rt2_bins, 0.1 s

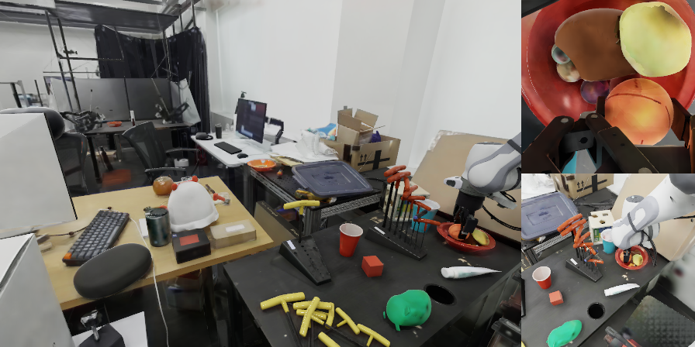R 380 -494 67, 0 -1 -100, -47 88 -1, 60. Camera 251 600 611, 71 -61 -36, -65 -76 1

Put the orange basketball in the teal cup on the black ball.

0 132 127 145 128 128 128 198
